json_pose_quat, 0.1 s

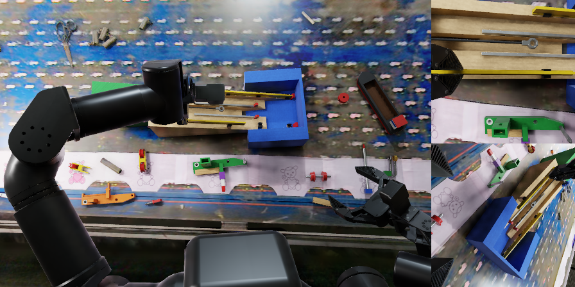R 269 -282 203, 55 54 -64, 70 -71 0, 103. L 469 163 154, 0 6 -100, -100 -5 0, 5. Camera 153 -7 1102, 24 7 -97, 1 -100 -7
{"right": {"position": [0.269, -0.282, 0.203], "rotation": [0.161, -0.838, -0.344, -0.392], "gripper": 0.103}, "left": {"position": [0.469, 0.163, 0.154], "rotation": [0.018, -0.725, 0.689, 0.021], "gripper": 0.005}}

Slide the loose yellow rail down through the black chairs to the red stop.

{"right": {"rotation": [0.161, -0.837, -0.344, -0.392]}, "left": {"position": [0.469, 0.153, 0.150], "rotation": [0.018, -0.725, 0.688, 0.021], "gripper": 0.000}}
